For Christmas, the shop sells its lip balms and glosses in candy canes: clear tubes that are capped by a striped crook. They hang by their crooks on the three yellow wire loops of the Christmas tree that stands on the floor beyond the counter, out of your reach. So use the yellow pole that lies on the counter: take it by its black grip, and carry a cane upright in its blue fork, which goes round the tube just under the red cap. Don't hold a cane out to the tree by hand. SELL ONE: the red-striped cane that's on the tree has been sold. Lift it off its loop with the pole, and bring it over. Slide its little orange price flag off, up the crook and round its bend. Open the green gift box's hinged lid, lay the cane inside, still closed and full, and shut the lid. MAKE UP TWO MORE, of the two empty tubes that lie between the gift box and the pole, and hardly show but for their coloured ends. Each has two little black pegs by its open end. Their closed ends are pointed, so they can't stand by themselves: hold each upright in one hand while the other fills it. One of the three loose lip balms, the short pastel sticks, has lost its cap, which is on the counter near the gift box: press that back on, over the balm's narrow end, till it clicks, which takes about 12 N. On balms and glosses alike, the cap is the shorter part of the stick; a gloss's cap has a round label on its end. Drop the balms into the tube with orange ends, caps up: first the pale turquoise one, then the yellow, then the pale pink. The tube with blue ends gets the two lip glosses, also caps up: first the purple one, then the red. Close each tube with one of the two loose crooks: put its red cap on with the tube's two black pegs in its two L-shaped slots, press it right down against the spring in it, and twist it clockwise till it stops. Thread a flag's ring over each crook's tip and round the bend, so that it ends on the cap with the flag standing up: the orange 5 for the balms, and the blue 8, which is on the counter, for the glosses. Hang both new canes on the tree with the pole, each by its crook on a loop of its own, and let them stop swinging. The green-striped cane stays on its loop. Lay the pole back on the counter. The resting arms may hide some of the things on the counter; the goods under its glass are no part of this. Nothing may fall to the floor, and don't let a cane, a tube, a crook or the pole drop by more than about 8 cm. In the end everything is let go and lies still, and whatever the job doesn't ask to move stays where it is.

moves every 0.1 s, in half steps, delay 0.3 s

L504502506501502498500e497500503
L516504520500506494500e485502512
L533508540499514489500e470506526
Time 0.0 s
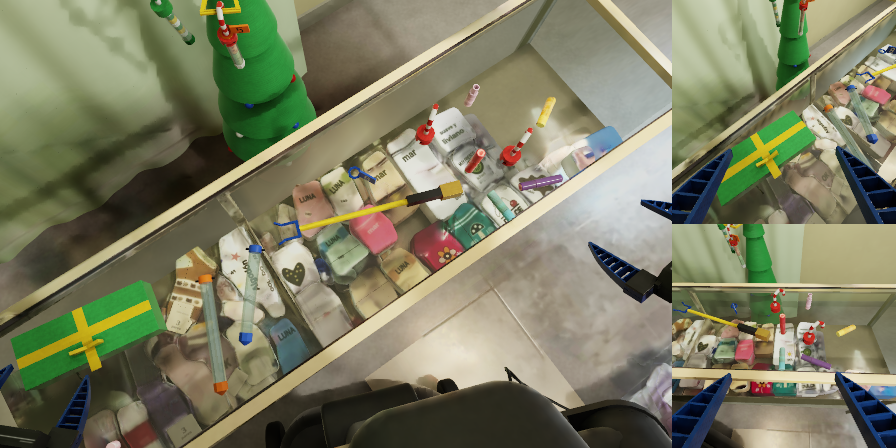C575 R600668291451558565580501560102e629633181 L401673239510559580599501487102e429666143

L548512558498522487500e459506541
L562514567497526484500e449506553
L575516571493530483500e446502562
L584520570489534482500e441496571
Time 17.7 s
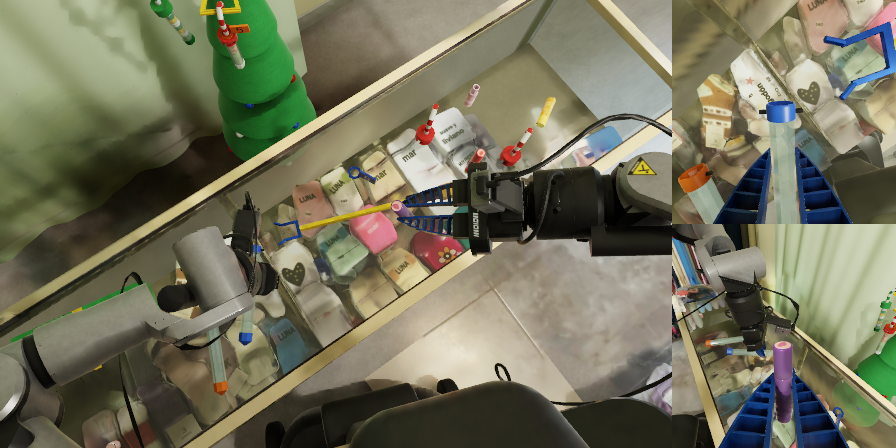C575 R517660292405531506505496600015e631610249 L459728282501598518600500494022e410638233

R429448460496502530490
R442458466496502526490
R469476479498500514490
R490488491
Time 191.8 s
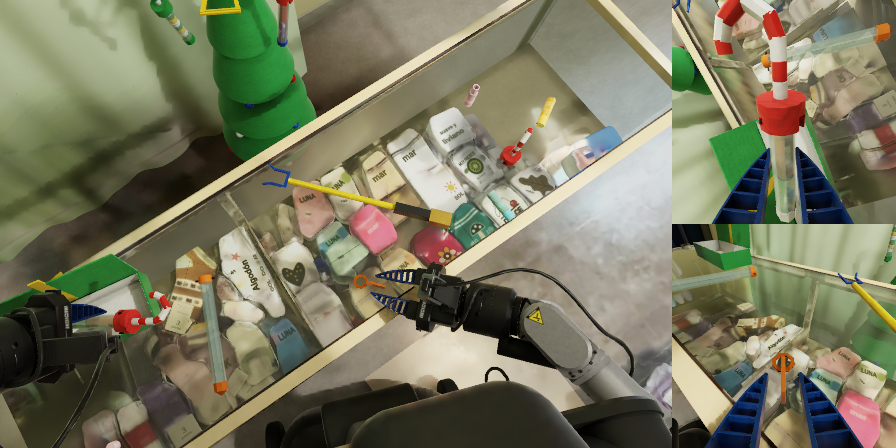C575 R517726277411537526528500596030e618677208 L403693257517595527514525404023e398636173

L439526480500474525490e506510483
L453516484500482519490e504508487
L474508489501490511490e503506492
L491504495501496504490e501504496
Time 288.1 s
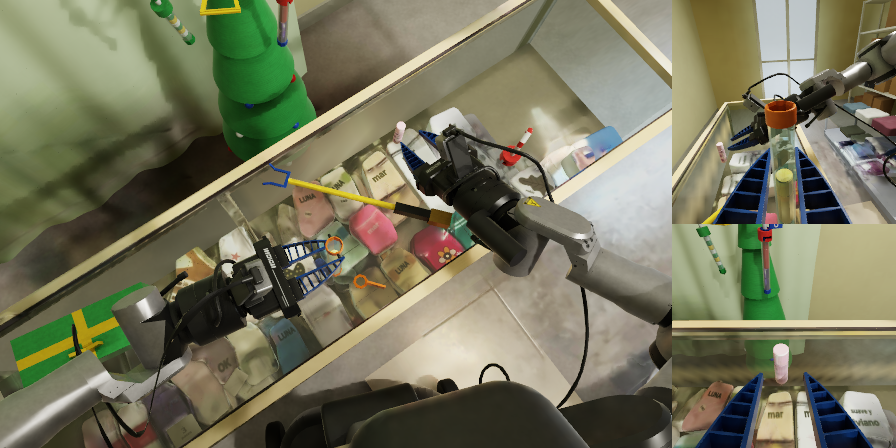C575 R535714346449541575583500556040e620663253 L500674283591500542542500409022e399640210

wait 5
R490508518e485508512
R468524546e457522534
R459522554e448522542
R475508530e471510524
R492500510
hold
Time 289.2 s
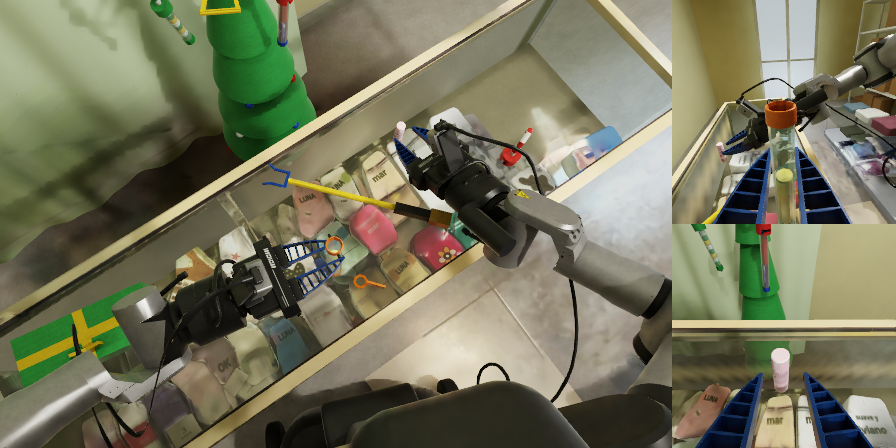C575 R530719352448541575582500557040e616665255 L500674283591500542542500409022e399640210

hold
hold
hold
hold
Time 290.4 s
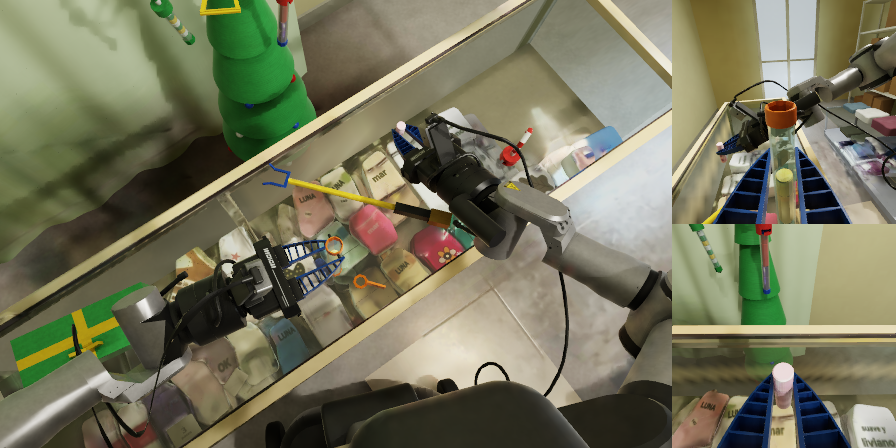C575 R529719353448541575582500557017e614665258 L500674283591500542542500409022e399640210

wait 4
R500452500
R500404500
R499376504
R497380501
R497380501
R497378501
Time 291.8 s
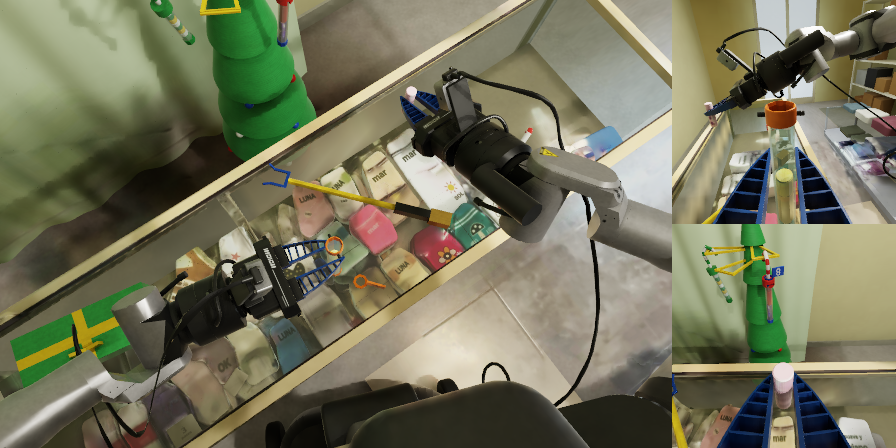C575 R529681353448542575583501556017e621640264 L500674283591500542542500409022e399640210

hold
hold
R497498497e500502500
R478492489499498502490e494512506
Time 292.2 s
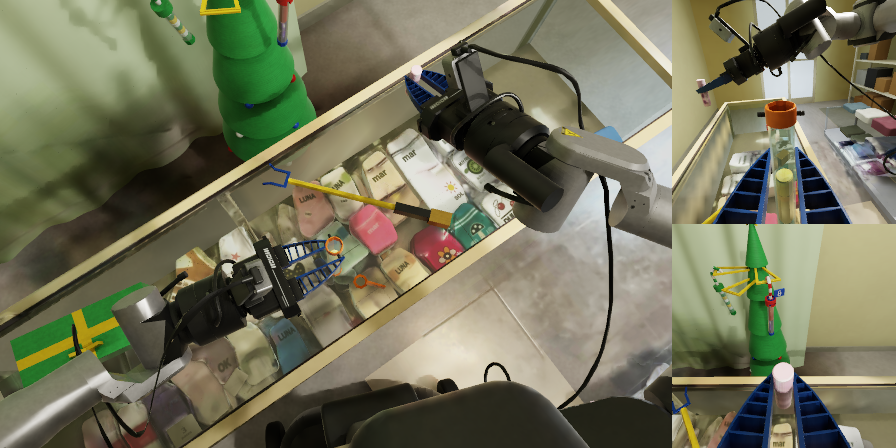C575 R529671353448541575582500557017e622633266 L500674283591500542542500409022e399640210

R453484478497494503490e483528513
R432476465494490504490e473542518
R418468450494486506490e465552522
R410460434492482506490e457558522
R409456419492478506490e447566520
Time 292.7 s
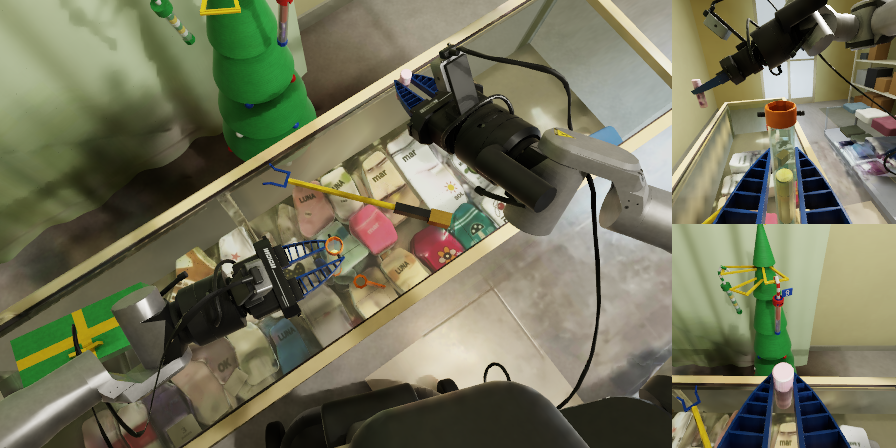C575 R521669349445543572580502560017e618638268 L500674283591500542542500409022e399640210

R413448406492474506490e440570516
R426448393490468505490e435572512
R441444386494462506490e431572505
R456446384498460506490e427570497
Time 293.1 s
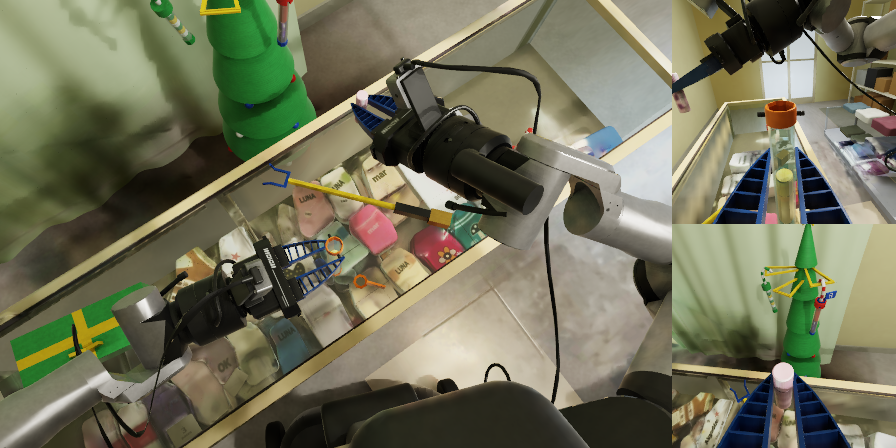C575 R503662332434547559570507572017e608651271 L500674283591500542542500409022e399640210

R474450386501458504490e425564492
R490454391504458506490e426558488
R503462402508462507490e430552483
R509472415510466508490e435544481
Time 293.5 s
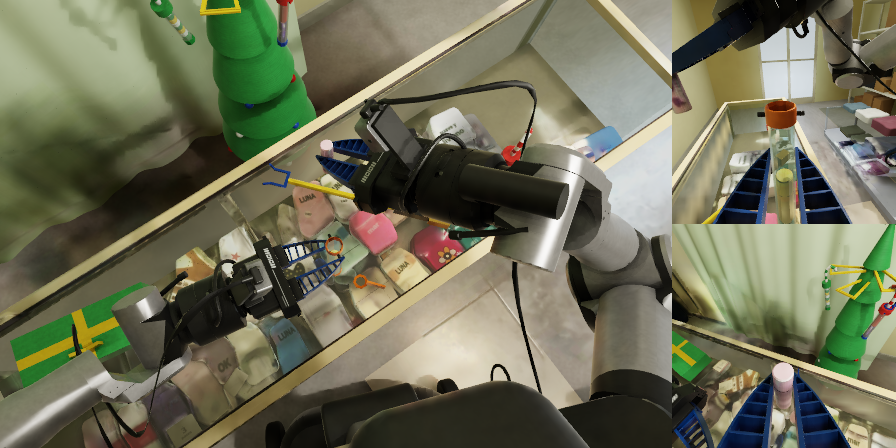C575 R493653307419548534544510589017e593665272 L500674283591500542542500409022e399640210

R515478429511470506490e443536481
R516486444511476506490e453526482
R513490462509484505490e465520484
R509496480503492503490e480512489
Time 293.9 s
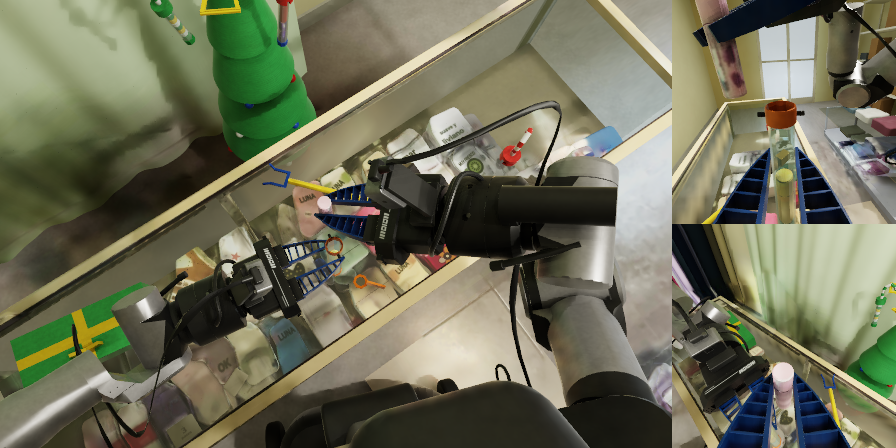C575 R495648287411544514517504598017e581674269 L500674283591500542542500409022e399640210

R504496495e493506496
hold
hold
hold
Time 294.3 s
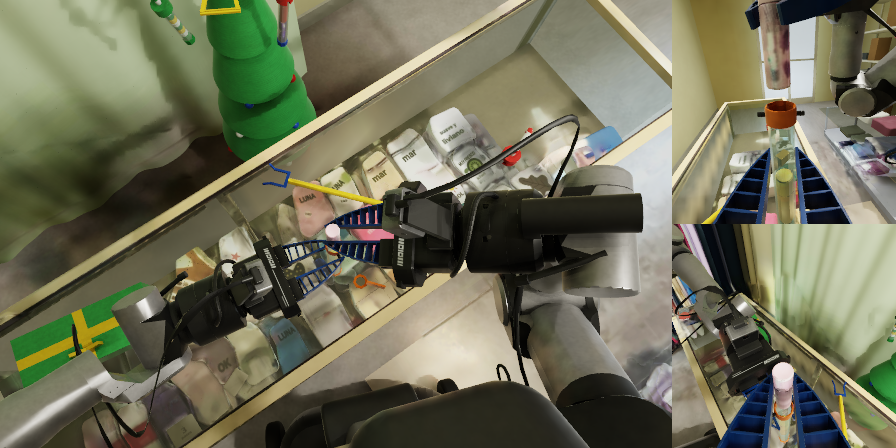C575 R496646282409541508509500600017e575677267 L500674283591500542542500409022e399640210

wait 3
R500504500
R500506500
R500508500e541498497
R500506500e553494499
R503512499
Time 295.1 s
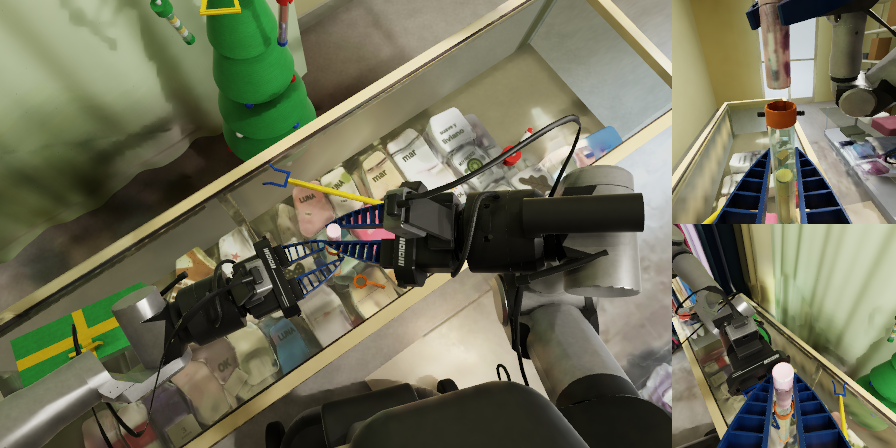C575 R497647282409541508509500600017e576677266 L500674283591500542542500409022e399640210

R501510498
R500508500e541492497
R500506500e553486499
R502512501
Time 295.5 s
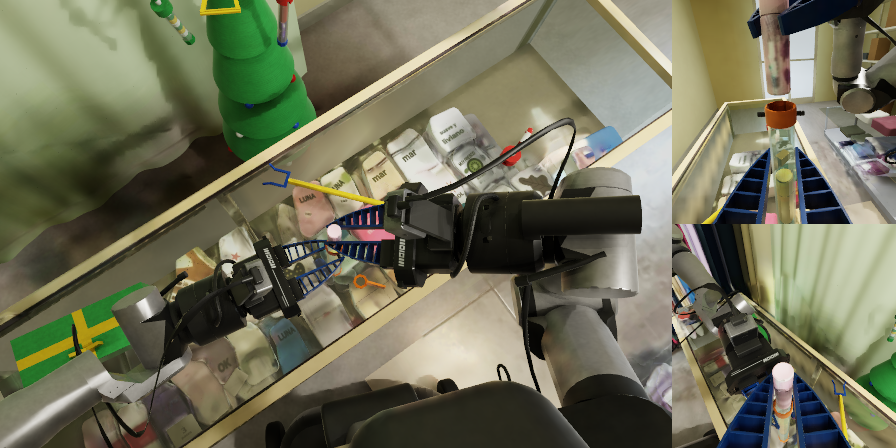C575 R497648282409541509509500600017e583676266 L500674283591500542542500409022e399640210

R500510500
R498508499e525494496
R498508499e529492495
R501512498
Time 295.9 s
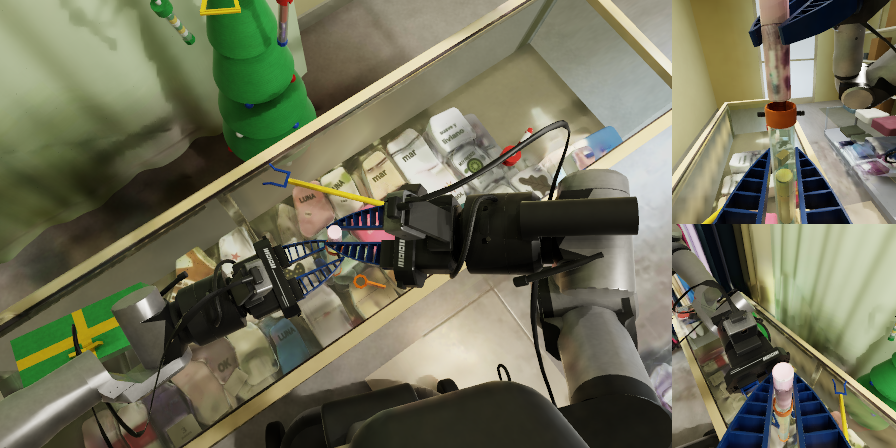C575 R497649282409541509509500600017e589675265 L500674283591500542542500409022e399640210

R501508498
R501506498
R500506500
R498508499
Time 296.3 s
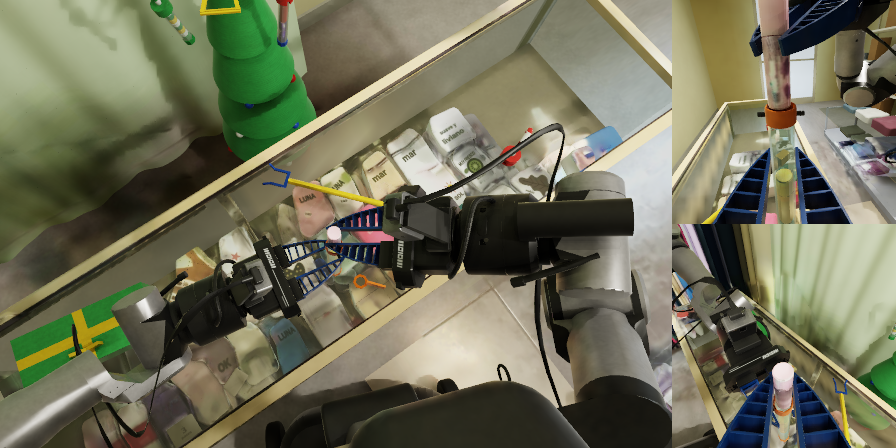C575 R497651282409541509510500600017e592675264 L500674283591500542542500409022e399640210

R498510499e515500494
R500508500e514498496
R500508500
R500508500
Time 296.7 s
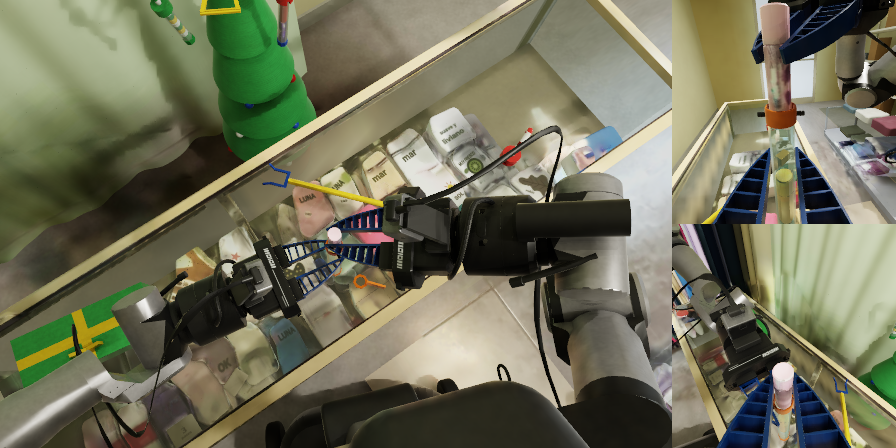C575 R496652282409541509510500600017e592676263 L500674283591500542542500409022e399640210

R500508500
R500508500
R498508499
R498506499
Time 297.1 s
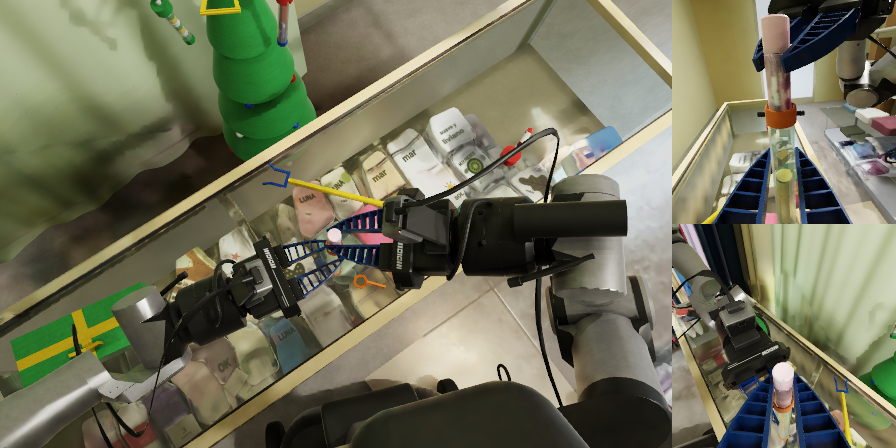C575 R497653282409541509509500600017e594676262 L500674283591500542542500409022e399640210

hold
hold
hold
hold
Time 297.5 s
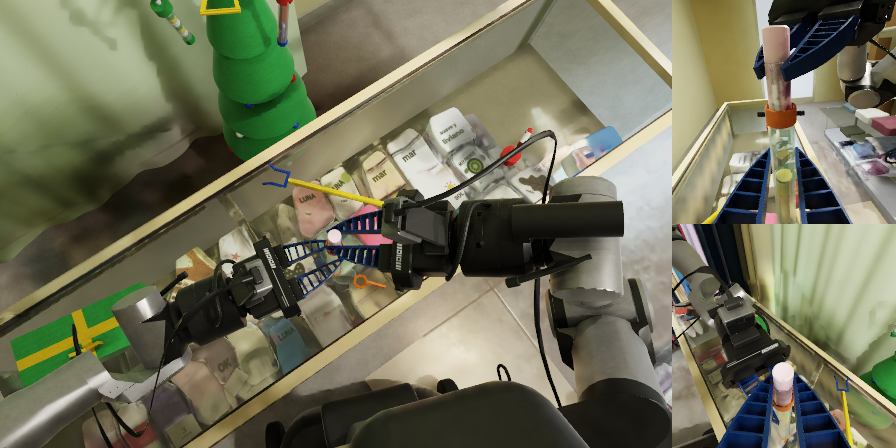C575 R497654282409541509510500600017e594676261 L500674283591500542542500409022e399640210

R500500500502500501540
R500500500502500501540
R500502500500500500534
R500500500500500500514
hold
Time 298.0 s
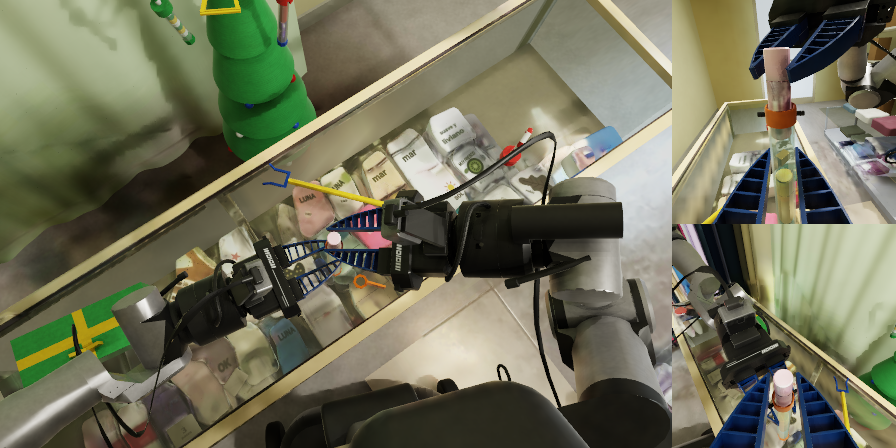C575 R497654282409541509509499600044e594677261 L500674283591500542542500409022e399640210

hold
hold
hold
hold
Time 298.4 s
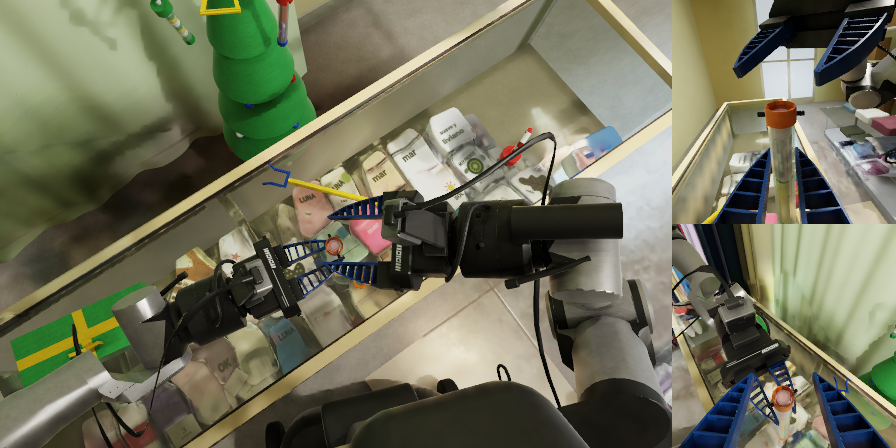C575 R497654282409541509509499600058e594678260 L500674283591500542542500409022e399640210

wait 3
R501500515499504504500e502504494
R510498554496516511500e504518476
R532506607491536520500e504536449
R567526655489554526500e507550420
R614564683488568523500e509554398
R672612687487578515500e508550380
R727658661486584504500e504540368
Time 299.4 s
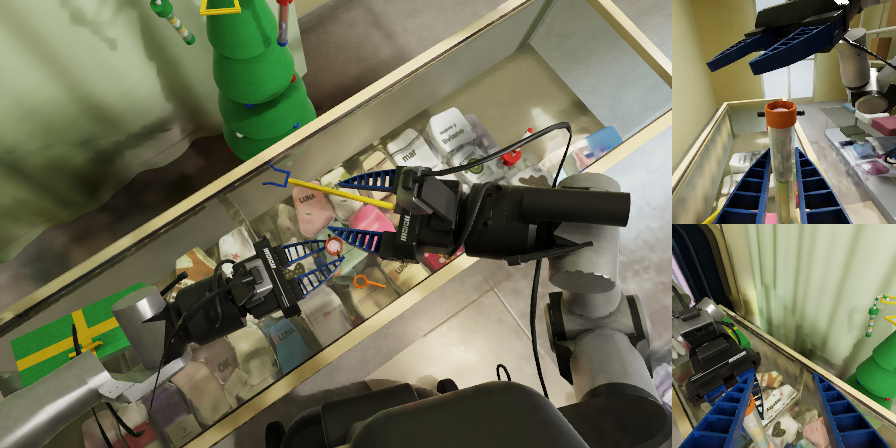C575 R503655302409529529532504595058e595683250 L500674283591500542542500409022e399640210

R766690613484586491500e500528365
R666622546488550492500e499512420
R661616509490542486500e497504427
R708638495489552477500e495502414
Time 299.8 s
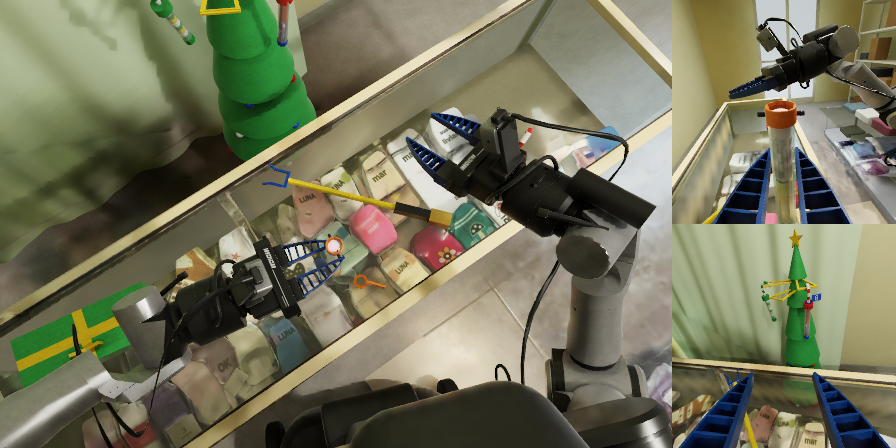C575 R546683337440529574579511560058e596691229 L500674283591500542542500409022e399640210

R711648467482550477500e494498416
R627586466490528484500e494496448
R552536482494512494500e499498478
R512508496
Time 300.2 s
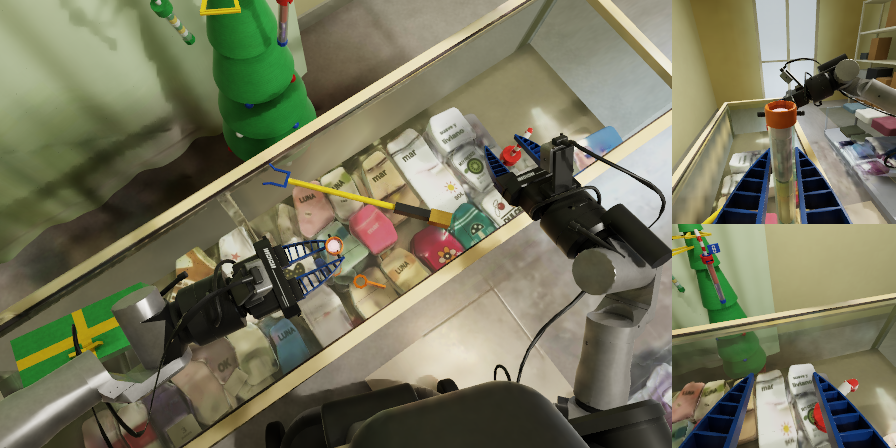C575 R583708336471541586595502531058e595692213 L500674283591500542542500409022e399640210

hold
hold
hold
R500514513e497502508
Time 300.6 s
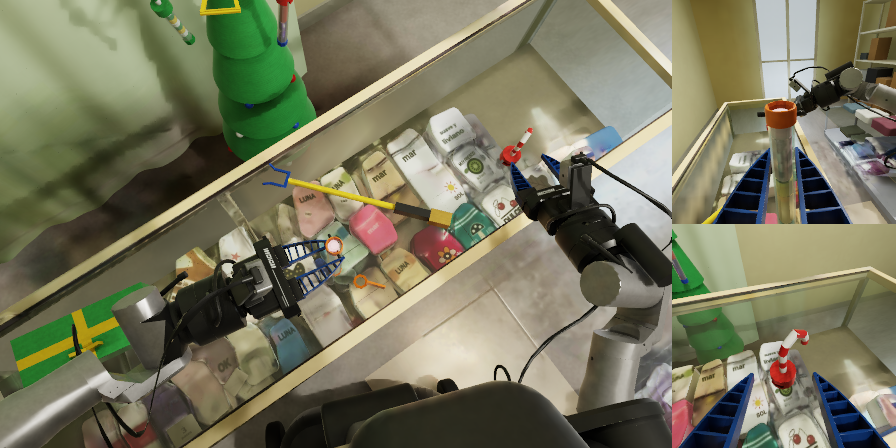C575 R589713334476544586596500526058e594692209 L500674283591500542542500409022e399640210

R494548538e492506529
R482574555e487508546
R477566545500498500500e489506541
R487532521e494502519
R496508505
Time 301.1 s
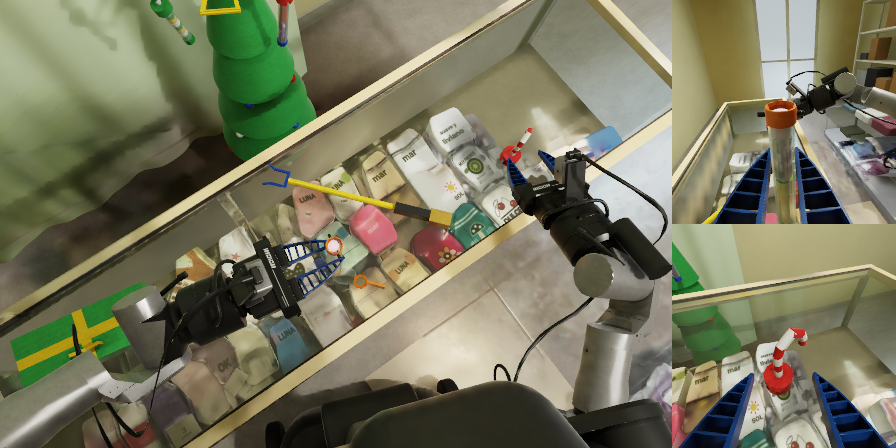C575 R588721340477544587597500526058e594692212 L500674283591500542542500409022e399640210

hold
hold
hold
R500502500500500500460
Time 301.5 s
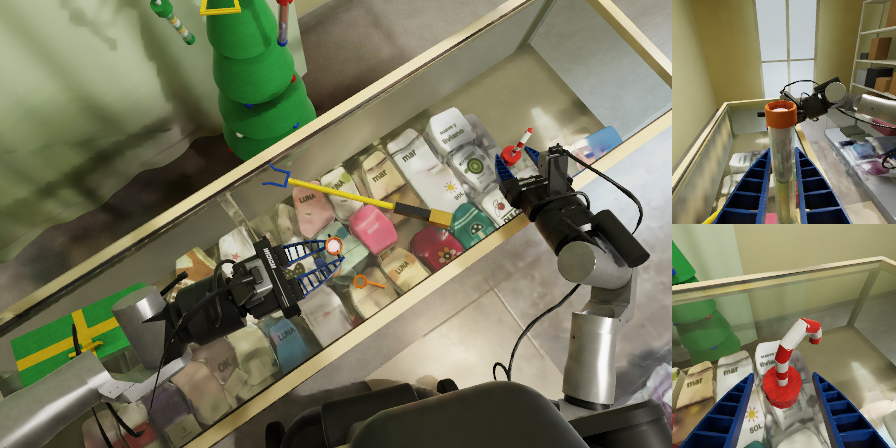C575 R587725343476544587596500526058e592693216 L500674283591500542542500409022e399640210

R500502500500500500460
R500500500500500500460
R500498500500500500465
R500500500500500500465
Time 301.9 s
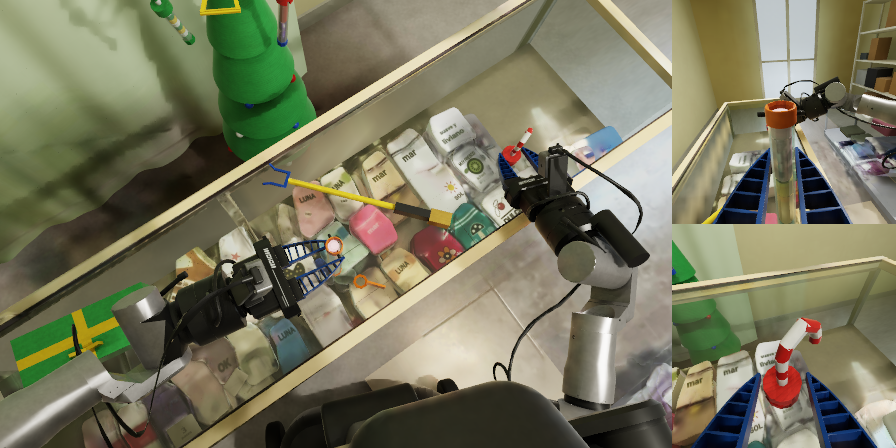C575 R587725343476544587596500526037e592693216 L500674283591500542542500409022e399640210

R500500500500500500465
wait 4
R496472499500498500490
R494442498
R475420492502488501490
R454414485502480501490e556478502
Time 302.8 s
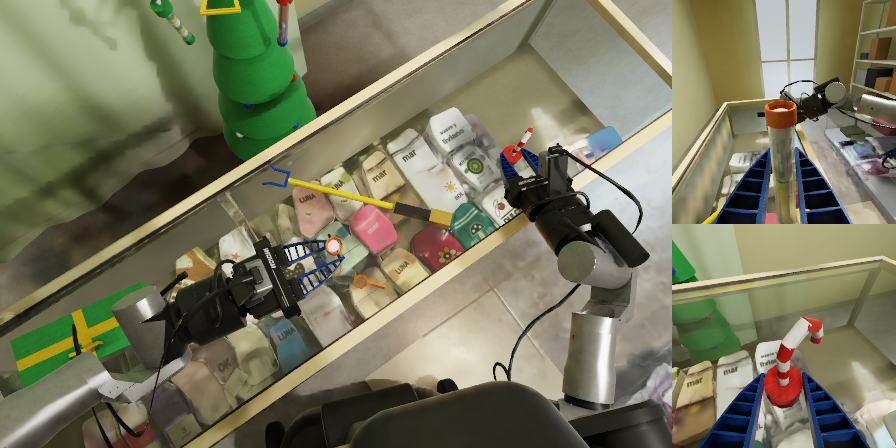C575 R586723342476545586596500527037e594693216 L500674283591500542542500409022e399640210

R437422475501472498490e562474504
R416436466501462496490
R412438467501460498490
R412438467501462498490
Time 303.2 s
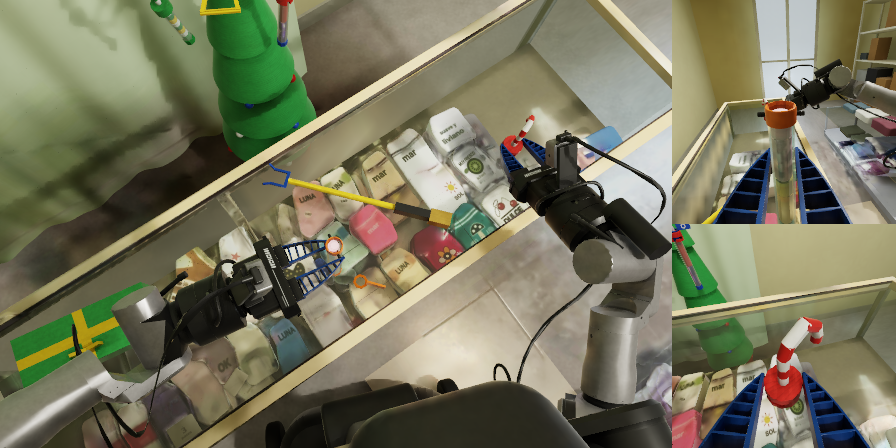C575 R577706340464544582592501539037e600690218 L500674283591500542542500409022e399640210

R411434469503462499490
R410434466501462498490
R411434469501462496490
R409434468503460499490
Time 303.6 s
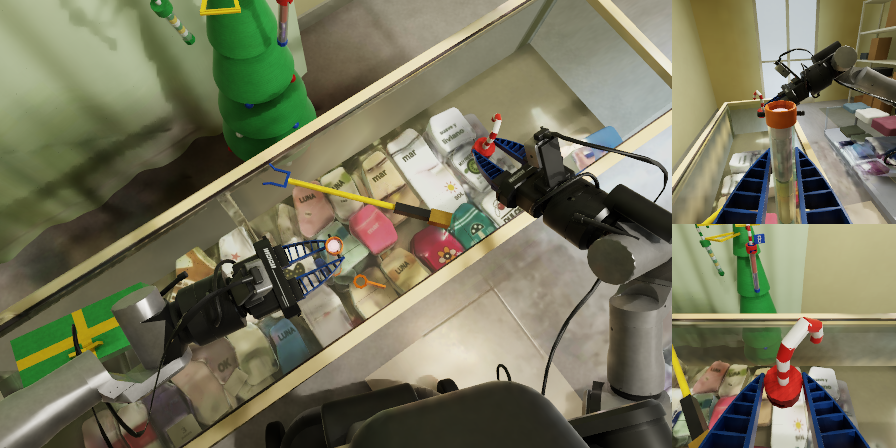C575 R559694332442544569577501564037e608685224 L500674283591500542542500409022e399640210

R409434468502462501490
R411434469503462499490
R409434468501462498490
R411434469500462500490
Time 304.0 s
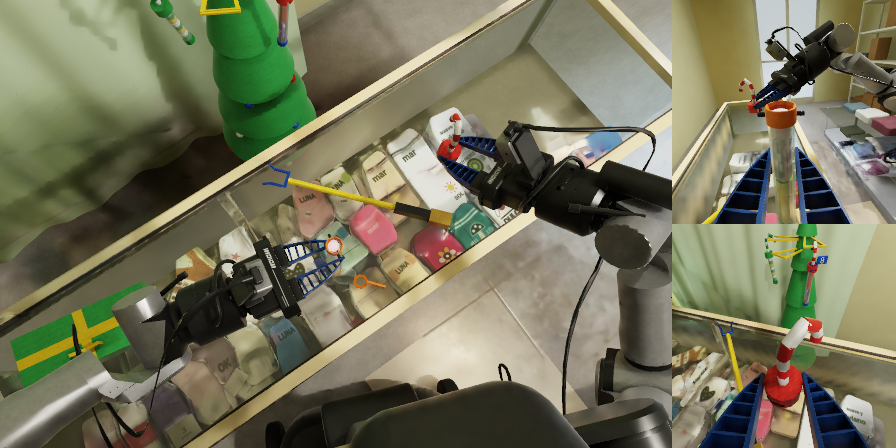C575 R540680325426544551557500583037e611680237 L500674283591500542542500409022e399640210

R412434467502462501490
R411434469503462499490
R409434468503460499490
R409432468502460501490
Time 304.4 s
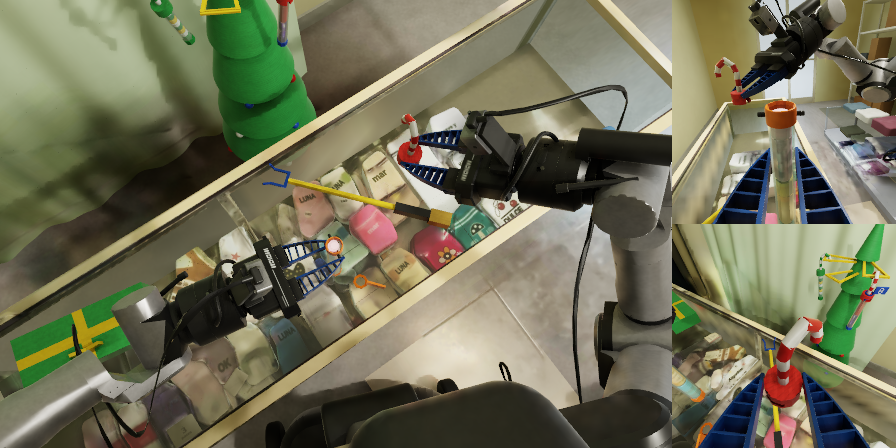C575 R522667318415544528532501595037e608673254 L500674283591500542542500409022e399640210

R412434467500462500490
R412434467501462498490
R425444471503468499490
R436452477502474501490
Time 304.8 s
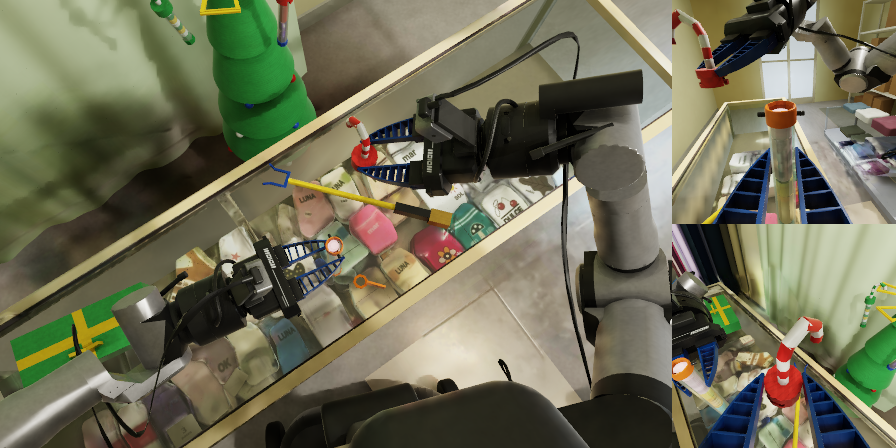C575 R503653311410544503504500600037e598663270 L500674283591500542542500409022e399640210

R465476486500486500490
R487492494
hold
hold
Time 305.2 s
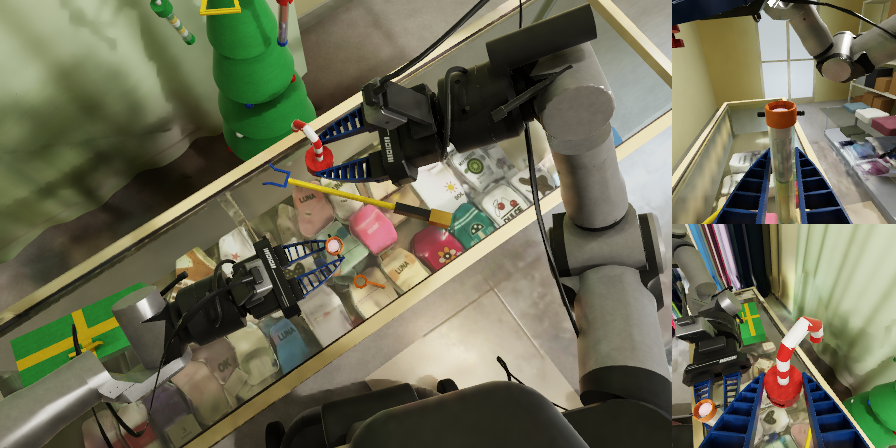C575 R491644306411544488486499599037e587655280 L500674283591500542542500409022e399640210

L496498511e502500507
L489490539e506502519
L482480572504502501490e512506533
L478468592e517506544
L477462596e518502546
